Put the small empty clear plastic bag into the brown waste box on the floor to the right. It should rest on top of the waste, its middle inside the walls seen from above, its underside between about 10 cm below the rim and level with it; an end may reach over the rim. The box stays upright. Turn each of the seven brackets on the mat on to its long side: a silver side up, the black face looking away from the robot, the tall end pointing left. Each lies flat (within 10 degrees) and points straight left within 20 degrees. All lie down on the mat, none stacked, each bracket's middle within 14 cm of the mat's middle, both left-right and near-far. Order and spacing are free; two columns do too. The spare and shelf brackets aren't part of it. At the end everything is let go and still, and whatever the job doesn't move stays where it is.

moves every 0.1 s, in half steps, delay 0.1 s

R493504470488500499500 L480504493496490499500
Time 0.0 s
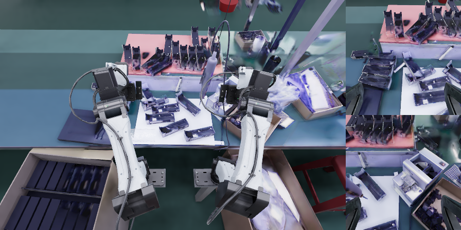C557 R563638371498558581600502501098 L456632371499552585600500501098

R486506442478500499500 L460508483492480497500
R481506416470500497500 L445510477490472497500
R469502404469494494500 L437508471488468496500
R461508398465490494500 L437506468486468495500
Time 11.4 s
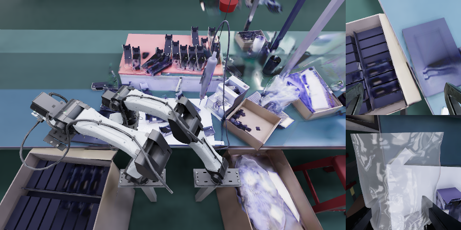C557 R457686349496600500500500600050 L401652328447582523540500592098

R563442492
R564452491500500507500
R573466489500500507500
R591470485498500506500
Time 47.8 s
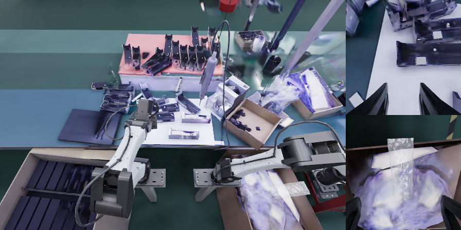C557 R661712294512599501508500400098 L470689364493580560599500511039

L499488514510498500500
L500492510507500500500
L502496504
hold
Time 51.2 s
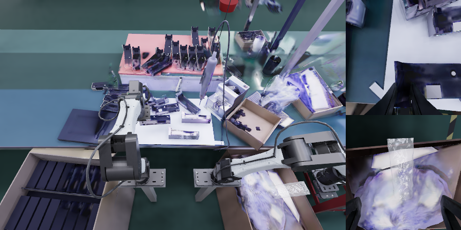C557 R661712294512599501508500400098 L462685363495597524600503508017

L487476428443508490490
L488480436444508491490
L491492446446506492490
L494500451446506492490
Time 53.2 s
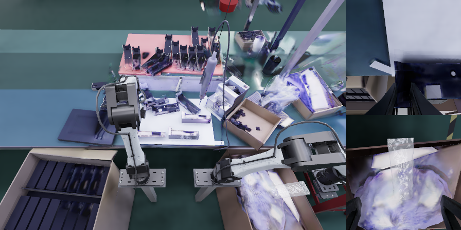C557 R661712294512599501508500400098 L457700356500589455600500500017

L507484478486500499490
L507484478486500499490
L506484479486500499490
L504484481487498500490
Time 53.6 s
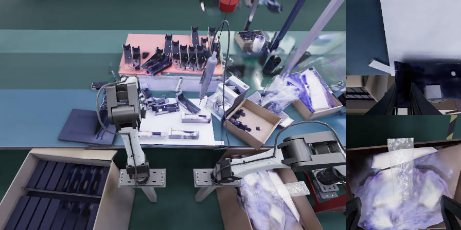C557 R661712294512599501508500400098 L457700355500588453600500500017

L502486484490498500490
L501490486493500500490
L502494491
L501496496
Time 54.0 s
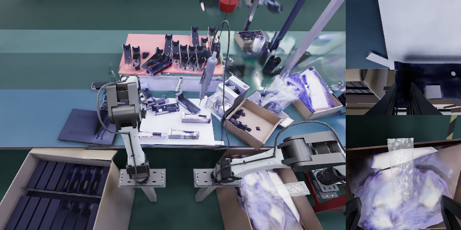C557 R661712294512599501508500400098 L458698353500586450600500500017

hold
hold
hold
hold
L500500503503500500523
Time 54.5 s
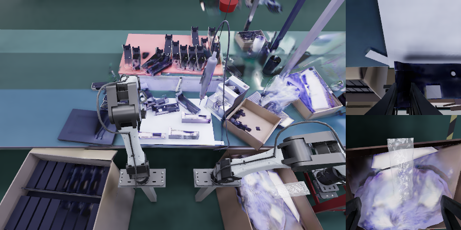C557 R661712294512599501508500400098 L458698353500586449600500500017

L500500503503500500523
L500500503503500500517
L499502504
L499502504
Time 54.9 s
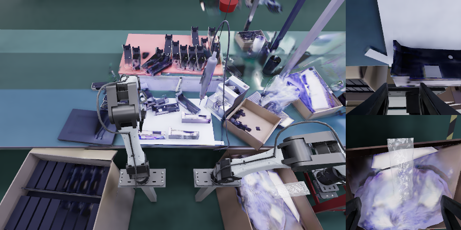C557 R661712294512599501508500400098 L458698353500586448600500500039

L499502504
L500502513512498501500
L500502520520498500500
L500498527534496501500
L501494528544494501500
L504490531552492501500
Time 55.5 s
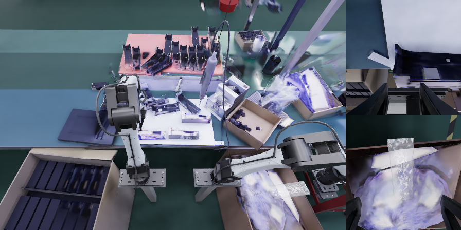C557 R661712294512599501508500400098 L458697354499591459600501501039

L507490538554490501500
L511490543557488500500
L513490547559486501500
L516488552560486503500
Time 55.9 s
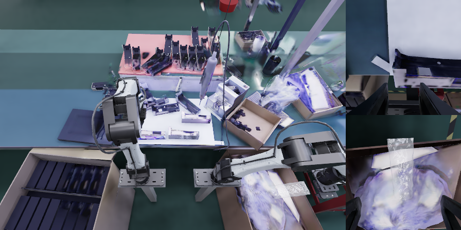C557 R661712294512599501508500400098 L459693357499599486600502505039

L519486559562486501500
L525486566563486502500
L527484570565484503500
L532482574565484503500
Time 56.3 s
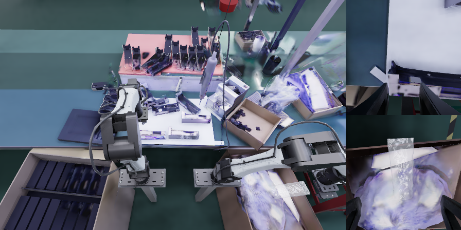C557 R661712294512599501508500400098 L462691361497599510600502509039

L533480580566484505500
L532478584568484506500
L529476589571482508500
L527472588572482507500
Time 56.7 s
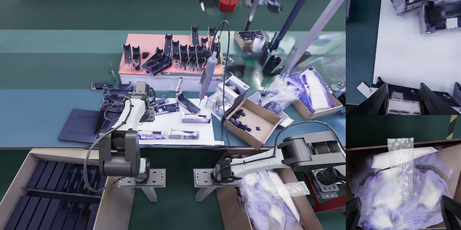C557 R661712294512599501508500400098 L470690367495594534599502511039

L525470586570482507500
L515466576559482504500
L512464571558482503500
L508464563555484503500
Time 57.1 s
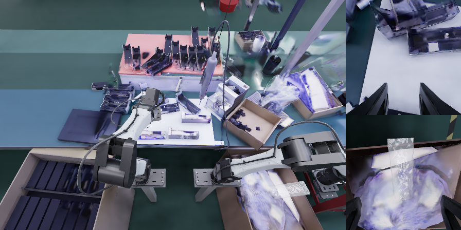C557 R661712294512599501508500400098 L474690374490584553599503515039

L510466557553486502500
L506466552547488500500
L505468546546488502500
L507472538546490502500
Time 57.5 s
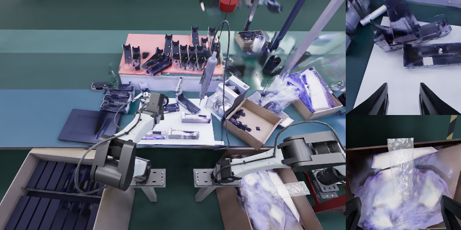C557 R661712294512599501508500400098 L476690377486575565598503517039

L509476532546492502500
L506476529544490501500
L502468531538490499500
L500462533532490497500
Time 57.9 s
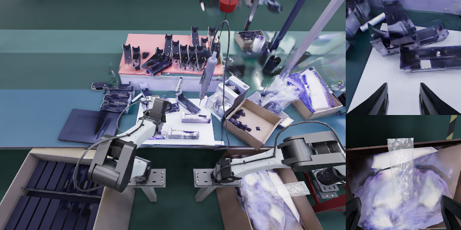C557 R661712294512599501508500400098 L478692377484567572598505517039

L497462530528492496500
L498470526524492495500
L499474522521494496500
L498476519518494496500
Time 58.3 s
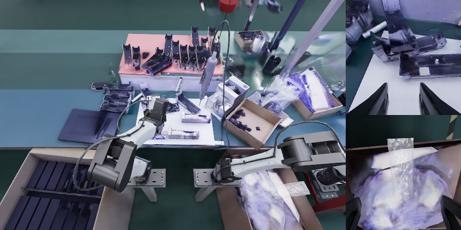C557 R661712294512599501508500400098 L477690379483563576598504519039

L501480516515496496500
L502482514512498497500
L503486510508498496500
L502492507505500496500
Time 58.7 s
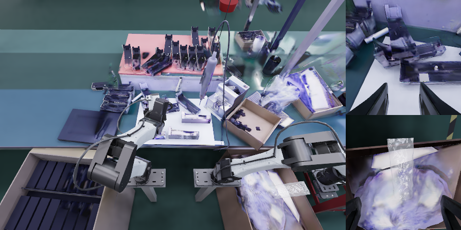C557 R661712294512599501508500400098 L477688381482559579598502521039

L500496503
hold
hold
hold
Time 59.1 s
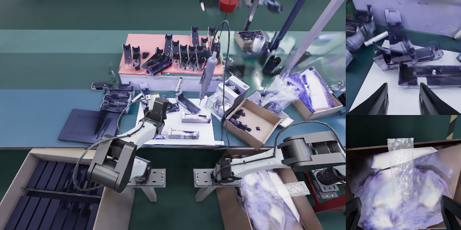C557 R661712294512599501508500400098 L478687381482558580598501521039

L501504498
L501504498
L504504498
L504504498
L501504498
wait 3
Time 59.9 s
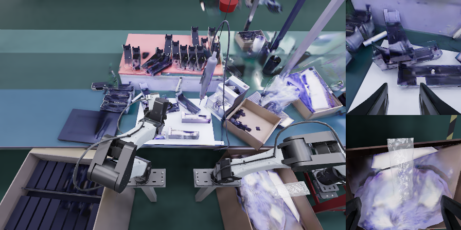C557 R661712294512599501508500400098 L478687381483558580598500521039

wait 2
L500510523506500499500
L504516548514500495500
L497544550510498497500
L492558544508498499500
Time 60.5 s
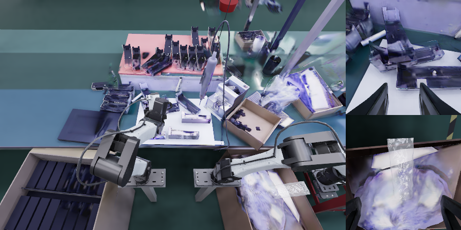C557 R661712294512599501508500400098 L477693384482559579598500521039

L495538534508498499500
L498526523508500499500
L500520517506500499500
L497520510
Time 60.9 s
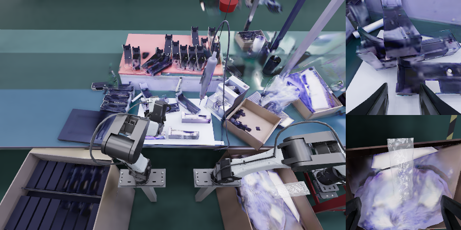C557 R661712294512599501508500400098 L476701386482559578597501522039

L496520505499500502500
L497514500499500502468
L497512498496500502468
L497512498496500502483
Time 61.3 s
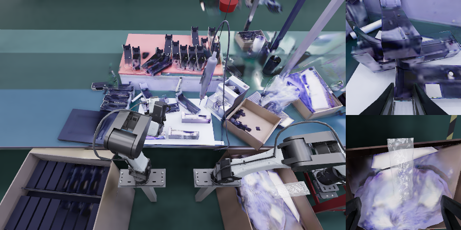C557 R661712294512599501508500400098 L476702387482558579597500522017

L497514498496500502490
L497514498496500502490
L497514498496500502490
L495502486488500503490
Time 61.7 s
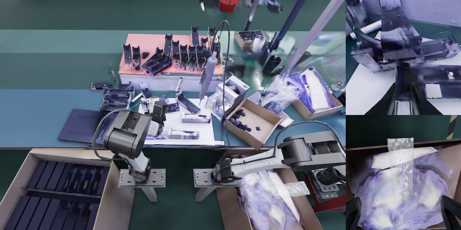C557 R661712294512599501508500400098 L476701388482558580598500522017

L494492475479498504490
L500476467469502502490
L506460465463504500490
L516450465456506495490
